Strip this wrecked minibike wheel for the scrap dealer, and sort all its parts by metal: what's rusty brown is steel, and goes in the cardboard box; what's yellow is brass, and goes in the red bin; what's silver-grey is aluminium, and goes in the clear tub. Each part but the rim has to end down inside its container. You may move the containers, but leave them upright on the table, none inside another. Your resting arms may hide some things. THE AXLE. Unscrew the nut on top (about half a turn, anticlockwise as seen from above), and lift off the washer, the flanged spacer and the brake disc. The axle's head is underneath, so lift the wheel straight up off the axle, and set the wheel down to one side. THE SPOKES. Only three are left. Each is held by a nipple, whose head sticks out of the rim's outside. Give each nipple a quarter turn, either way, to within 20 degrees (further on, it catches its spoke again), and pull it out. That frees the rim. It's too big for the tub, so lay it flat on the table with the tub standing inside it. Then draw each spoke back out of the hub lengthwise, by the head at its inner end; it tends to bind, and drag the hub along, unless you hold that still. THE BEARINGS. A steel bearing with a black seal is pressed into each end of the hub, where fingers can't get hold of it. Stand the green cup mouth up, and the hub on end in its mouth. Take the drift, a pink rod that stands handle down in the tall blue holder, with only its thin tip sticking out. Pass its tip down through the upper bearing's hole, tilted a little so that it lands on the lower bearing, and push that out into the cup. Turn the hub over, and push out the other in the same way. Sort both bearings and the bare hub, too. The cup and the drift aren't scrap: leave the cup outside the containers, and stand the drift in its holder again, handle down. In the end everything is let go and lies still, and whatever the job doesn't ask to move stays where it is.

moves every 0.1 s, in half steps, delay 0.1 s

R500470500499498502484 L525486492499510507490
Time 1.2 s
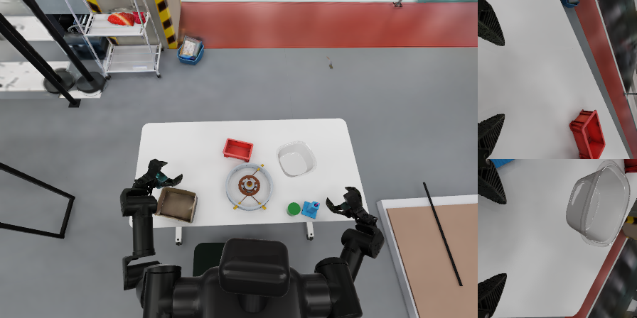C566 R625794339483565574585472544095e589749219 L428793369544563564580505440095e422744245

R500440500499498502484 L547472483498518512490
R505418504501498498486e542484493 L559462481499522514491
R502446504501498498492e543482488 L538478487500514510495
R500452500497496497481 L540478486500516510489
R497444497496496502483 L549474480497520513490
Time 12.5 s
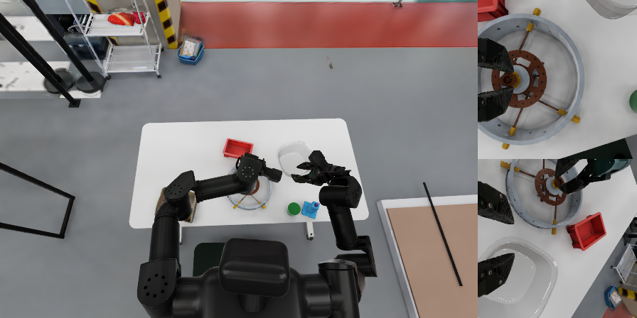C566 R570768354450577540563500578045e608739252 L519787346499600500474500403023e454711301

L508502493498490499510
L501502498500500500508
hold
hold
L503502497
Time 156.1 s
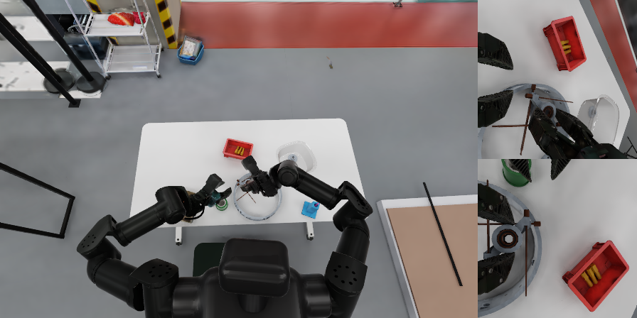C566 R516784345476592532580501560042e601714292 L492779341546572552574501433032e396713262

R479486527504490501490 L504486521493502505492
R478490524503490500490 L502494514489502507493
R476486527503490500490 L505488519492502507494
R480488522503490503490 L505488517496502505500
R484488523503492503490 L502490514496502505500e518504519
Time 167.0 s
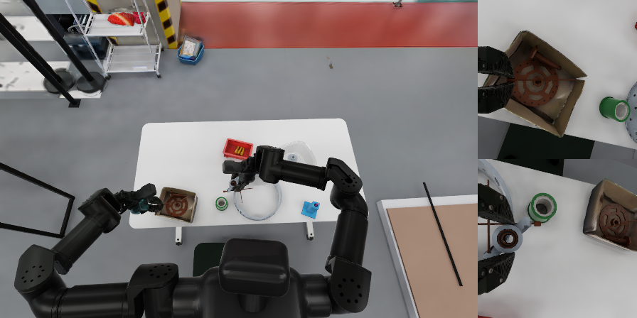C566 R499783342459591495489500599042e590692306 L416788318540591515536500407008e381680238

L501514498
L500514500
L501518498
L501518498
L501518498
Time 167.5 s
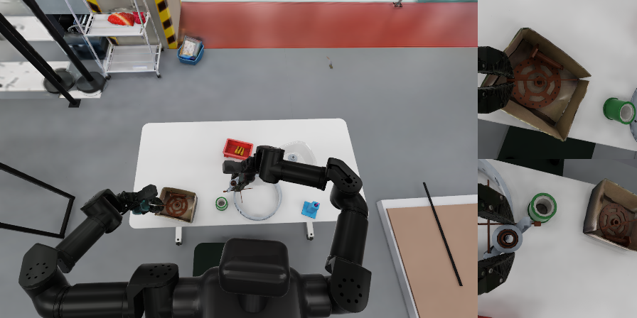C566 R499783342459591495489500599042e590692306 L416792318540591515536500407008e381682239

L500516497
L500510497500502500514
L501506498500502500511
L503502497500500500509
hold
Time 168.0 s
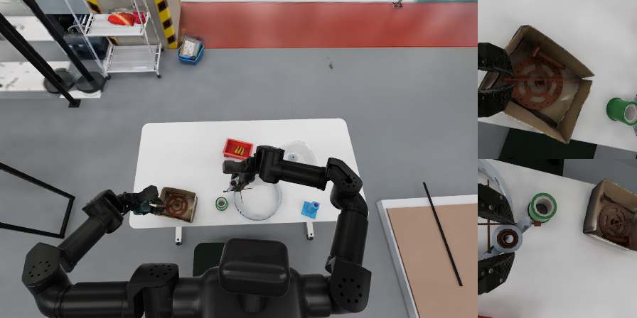C566 R499783342459591495489500599042e590692306 L416794318540591515535500407018e381684239

hold
hold
hold
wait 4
L500460500
L502420501
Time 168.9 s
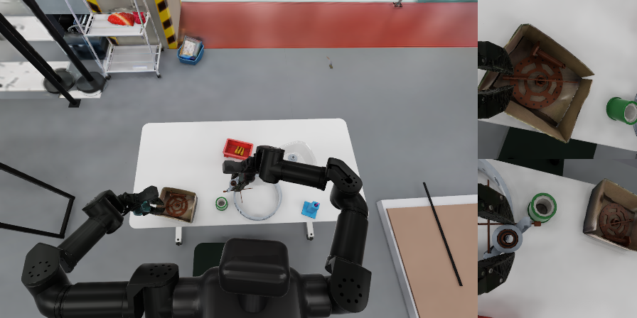C566 R499783342459591495489500599042e590692306 L416793317540591514536499407018e381684239

L525424520495504493500
L553452527489508488500
L562470529487508487500
L560478530487506487500
L565488534486506486500
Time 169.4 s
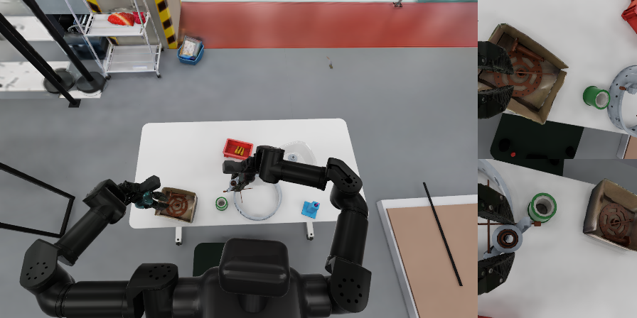C566 R499783342459591495489500599042e590692306 L427781320547588502531485406018e382686243

L573492533484508485500
L548492526490506490500
L547492525496506492505
L557494525493506492505
L574494526493508489500
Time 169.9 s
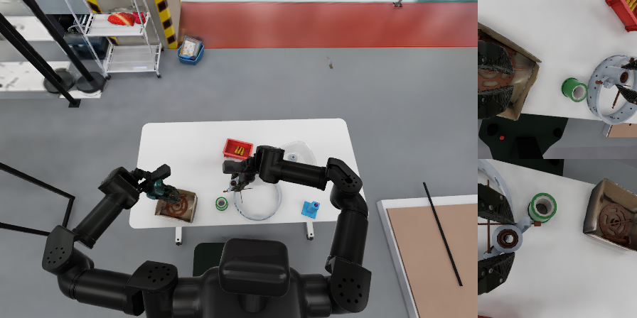C566 R499783342459591495489500599042e590692306 L442780325556583490523473407021e386696254

L551496520498506493500
L549496516504506495500
L560496518505506497500
L577496518508508496500e522534523
L553496514507506498500e516528515
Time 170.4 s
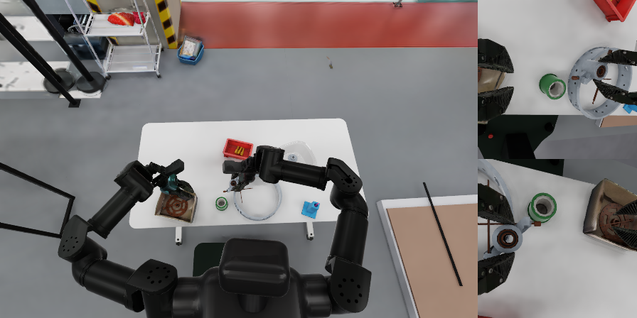C566 R499783342459591495489500599042e590692306 L455780329558580488518473405022e390701261

L554496510511504499500
L561498513517504501500
L577496510518508499500
L553498507516506500500
L545498505513504500500
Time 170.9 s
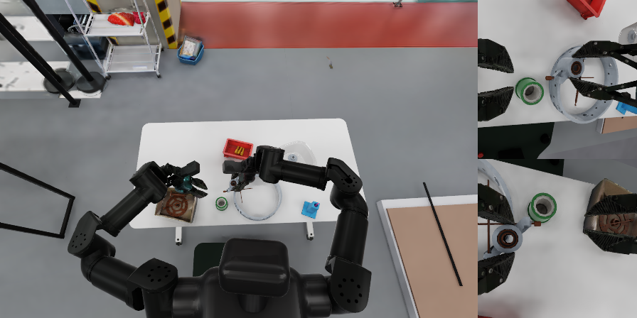C566 R499783342459591495489500599042e590692306 L470779332558581495514485402022e393706263

L539500506512502502500
L539498506512504502500
L533498503510504500500
L526500503507502501500
L522500502506502499500
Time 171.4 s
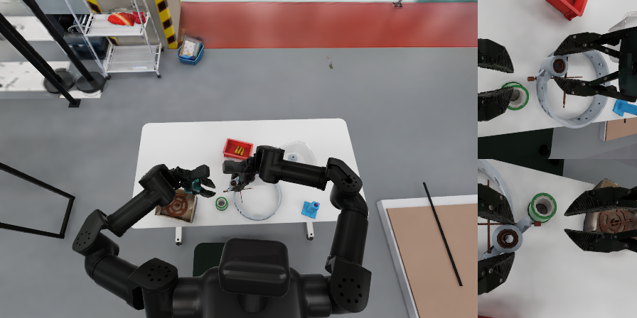C566 R499783342459591495489500599042e590692306 L479779333557582502512495401022e395709265

L519500502506502499500
L516500503504502501500
L516500503504502501500
L517498504507502501500
L512496504
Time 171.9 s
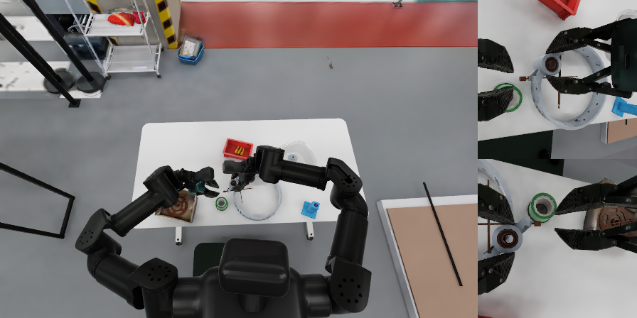C566 R499783342459591495489500599042e590692306 L483779334557582505511498401022e396710265

L507498501
hold
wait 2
L510510503
L516520503
L514524501
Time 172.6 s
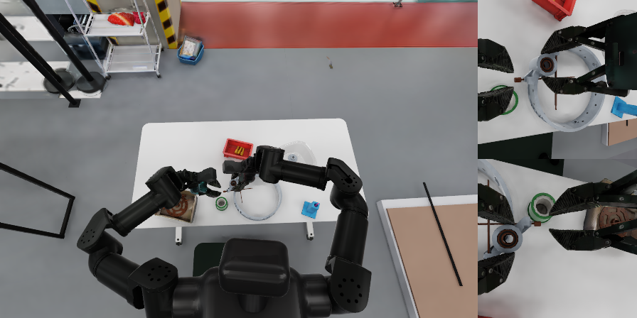C566 R499783342459591495489500599042e590692306 L485780334557582506510500400022e397711266

L507516501
L507512501
L507512503
L509514502
L509514502
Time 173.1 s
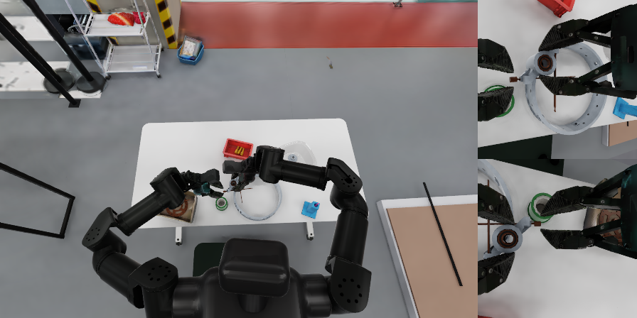C566 R499783342459591495489500599042e590692306 L487784334557582506510500400022e399713267

L509514502
L507512501
L504506501500500500478
L502502501500500500478
L499502502500500500484
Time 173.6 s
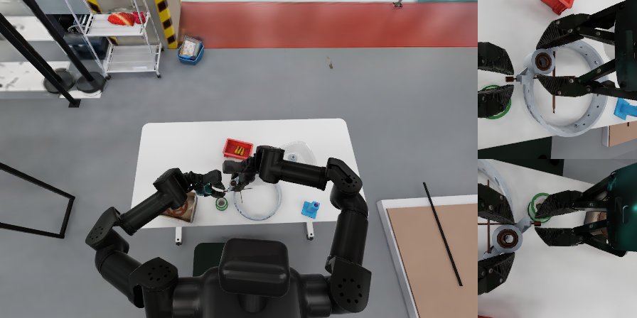C566 R499783342459591495489500599042e590692306 L489786334557582506510500400012e400715268

L499502502500500500493
L499502502500500500493
L500500500500500500493
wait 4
L471500497
L444500493
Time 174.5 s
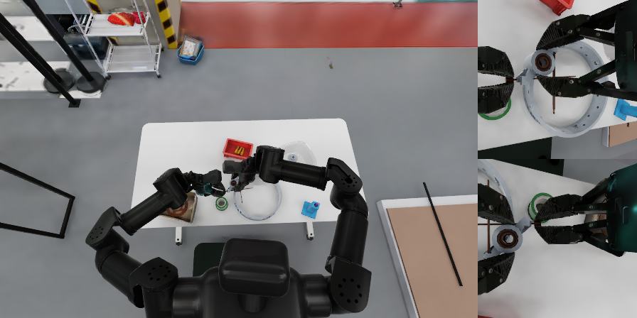C566 R499783342459591495489500599042e590692306 L488786334557582506510500400008e399714267

L427502492
L428502494
L428502494
L427502492
L455502495
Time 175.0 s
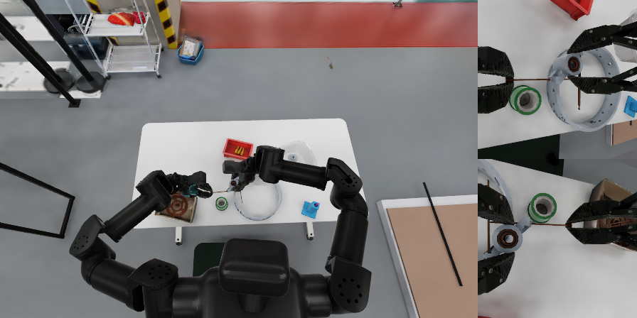C566 R499783342459591495489500599042e590692306 L472786333557582506509501400008e392708260

L463500496
L461498494
L454500494
L474500497
L481500498
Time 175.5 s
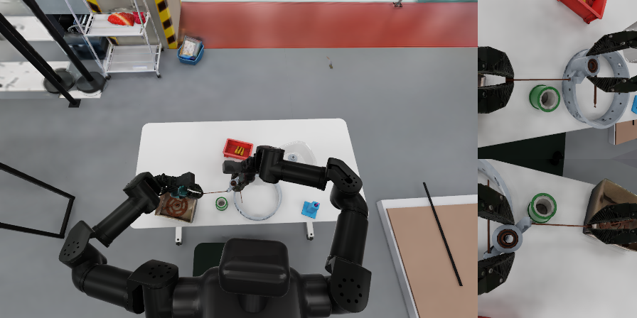C566 R499783342459591495489500599042e590692306 L461786332557582506510500400008e389704255

L480498497
L477498497
L481498498
L484500497
L486500499
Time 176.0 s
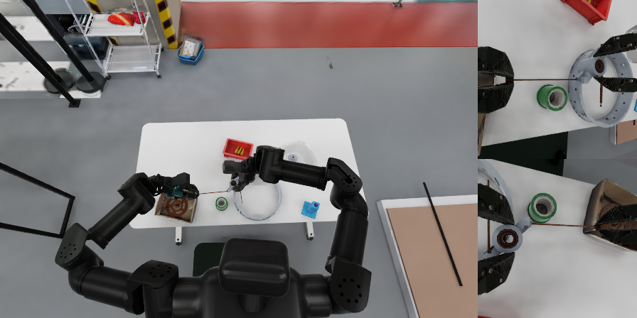C566 R499783342459591495489500599042e590692306 L457786331557582506510501400008e388702254

L486498499
L487496500
L492498501
hold
hold
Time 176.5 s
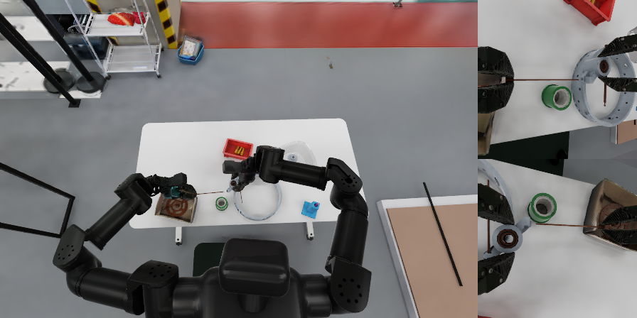C566 R499783342459591495489500599042e590691306 L454786331557582506510500400008e387701253

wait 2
R503500497500490500490 L469494506496498505493
R506500492500480500490 L442492512494496508493
R509500495501478498490 L424490524496496512493
R508500499501486498490 L447492519498498509493
R507498498500484500490 L449490516499496507493
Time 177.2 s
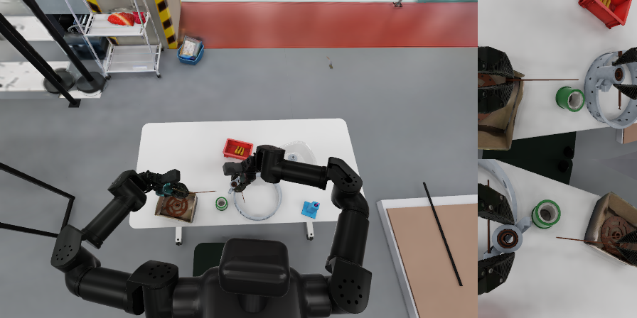C566 R500783341460591491477500597042e590690306 L444786332552585503511496401008e387700253

R508498493500478500490 L436490510498494509493
R509500495501478498490 L422490512498494512493
R507500498500486500490 L448492510499496507493
R505500497500484500490 L455492489502492504493
R507500495500478500490 L448492469502486504493
